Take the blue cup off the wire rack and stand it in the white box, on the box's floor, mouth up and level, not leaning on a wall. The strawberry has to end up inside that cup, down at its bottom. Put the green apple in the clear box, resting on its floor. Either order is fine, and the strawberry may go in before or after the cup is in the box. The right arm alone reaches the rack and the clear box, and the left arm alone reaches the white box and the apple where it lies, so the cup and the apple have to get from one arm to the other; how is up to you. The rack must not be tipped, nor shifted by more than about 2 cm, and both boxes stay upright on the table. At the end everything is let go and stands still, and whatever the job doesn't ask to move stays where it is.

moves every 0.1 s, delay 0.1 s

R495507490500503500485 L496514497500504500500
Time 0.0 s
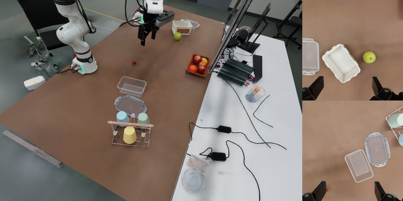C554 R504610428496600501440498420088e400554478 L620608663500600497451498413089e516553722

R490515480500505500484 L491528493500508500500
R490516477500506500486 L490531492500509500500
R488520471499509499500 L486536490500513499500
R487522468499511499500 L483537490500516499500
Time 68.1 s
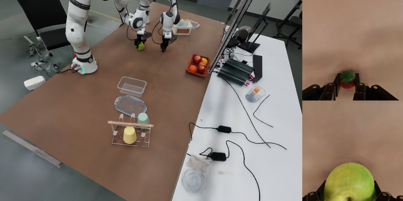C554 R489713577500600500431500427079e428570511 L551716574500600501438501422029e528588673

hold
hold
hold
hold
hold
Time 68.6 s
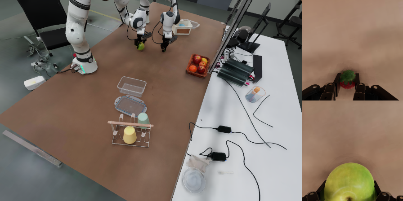C554 R489713577500600500431500428079e428570511 L551716574500600500438500422029e528588673

hold
hold
hold
R500487501500501500490 L500488500
R500474501 L500476500
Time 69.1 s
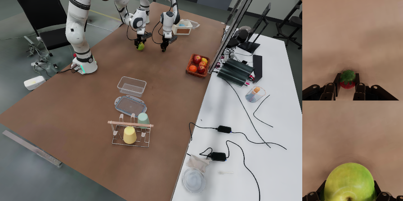C554 R488713576499600500431499427079e427569511 L551716574500600500438500422029e528587674

R500455493500504500490 L501459503
R499441485500506500490 L502446508501501500490
R497438466500508499490 L507438520
R494442451500509499490 L511435530502502500490
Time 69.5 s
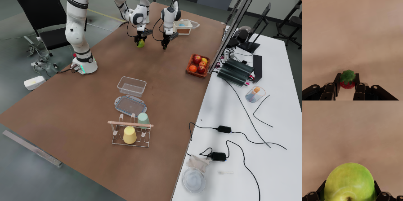C554 R490700574499600500427499431079e421564507 L552703573501600498437499422029e526581678

R490458443500509499490 L514446538502502501490
R488471442500508499490 L515458542502502501490
R488481446501508499490 L515469542502502501490
R490488463501506499490 L509482531
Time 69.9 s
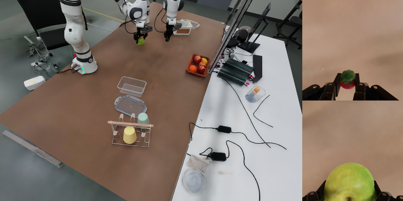C554 R489690558499600499422498438079e409557502 L558687583501600498435500424029e524571687

R492491465501506499490 L509488531
R494493463501507499490 L510490533502501502490
R495493457501508498490 L514489537502502502490
R497493466501506498490 L512490529
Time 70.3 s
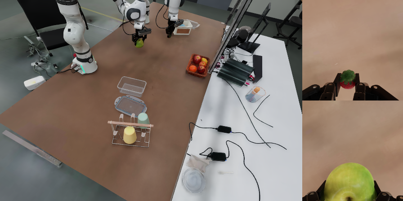C554 R487689546497600498418497443079e403554499 L562685592501600500433500425029e523566694

R497493464502507497490 L513490531
R497494463502508497490 L513492533500501501490
R497495457502509497490 L515494537500502501490
R498495467502506497490 L512495528
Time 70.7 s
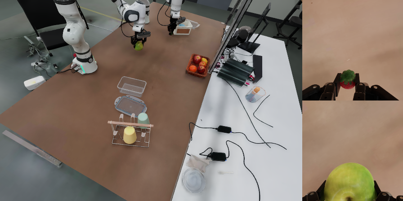C554 R485688534497600498414496450079e399553497 L567683602500600501432501427029e522563699

R498494466502507497490 L514496529
R498494464502508496490 L515496530499501500490
R498494458502509496490 L518497534499502500490
R499494467502507496490 L515497526
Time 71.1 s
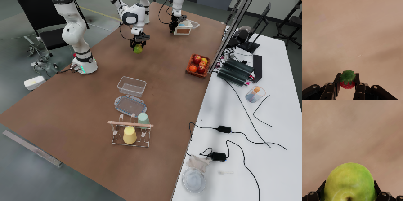C554 R484689523496600498410496456079e395552495 L571683612500600501430501428029e520560704

R499494466502507496490 L516496528
R499494464502507496490 L517496530498501500490
R499495459502509496490 L520496534498502500490
R500495468502507496490 L516496527
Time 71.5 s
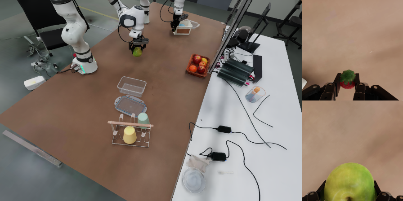C554 R483689511496600498407496463079e392551493 L576683622500600501429501430029e519558708

R500495466502507496490 L517495528
R499495465502507496490 L517495529499501500490
R499495459501509496490 L520496533499502500490
R500494468501507496490 L516496525
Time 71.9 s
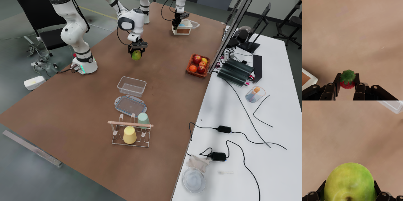C554 R483689500496600499405496470079e390551492 L581683632500600501428501431029e517556712

R500494466501507496490 L517496526
R500494464501507496490 L517495527498501500490
R499495457501508496490 L520495532498502500490
R500495466501506496490 L516495525
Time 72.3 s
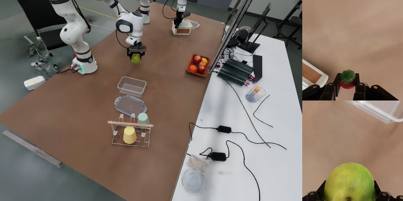C554 R482689489496600500403496478079e389551490 L586684641499600501426500432029e516555715

R500495464500506496490 L517495527
R500495463500506496490 L518495527499501500490
R500495457500507496490 L520495532
R501495465499505496490 L517495524499501500490
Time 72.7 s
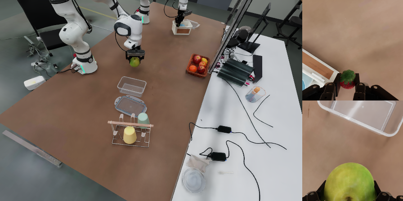C554 R481689478496600501401496485079e389551489 L591684651499600501425500434029e515554718

R501495462499506496490 L518495525
R501496460499506496490 L518495527498502499490
R501496453499506497490 L521496531
R502496462498504497490 L517496524
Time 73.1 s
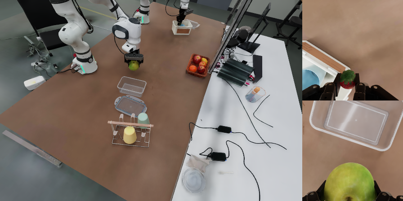C554 R479689467497600502400497492079e389551487 L596684661500600501424501435029e514553720

R503496460498504497490 L518495526
R504497457498504497490 L519495527498501500490
R504497450498505498490 L522495531
R505498458498503498490 L517495524
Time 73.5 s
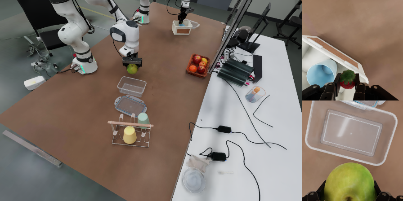C554 R478688456498600502400498498079e388551486 L601684670499600501423500436029e514553722

R506500459497503499490 L517495523499501500490
R507502463497502499490 L515495519
R507504464498502500490 L515495518
R507504465 L514495517
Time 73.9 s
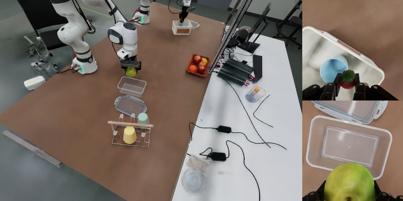C554 R477687447500600502400500502079e389551484 L605684678499600501422500437029e515553724

R507505468498501500490 L512495514
R507504472 L511495510
R507504476 L509496508
R507503478 L509496506
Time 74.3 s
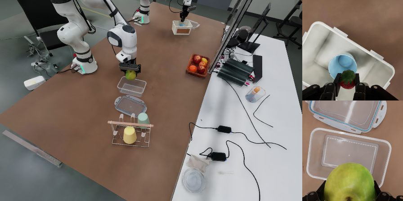C554 R477687441500600502400500504079e390551482 L608684683499600501422500437029e515553724

R507503479 L508496506
R506503479 L509496506
R506503479 L509496506
R506503480 L508496504
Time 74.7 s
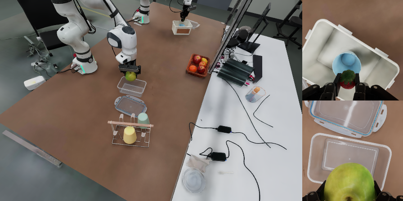C554 R477687438500600502400500504079e391551482 L609684686499600501422500437029e515553725

R506503483 L507496502
R506503486 L506496499
R506503488 L505496498
R506503489 L505496498
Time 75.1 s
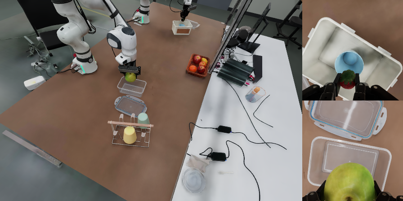C554 R477687437500600502400500504079e392552481 L609684687499600501422500437029e516553725

R507503489 L505496498
R506503490 L505496497
R505503493 L505496497
R504502497 L504496497
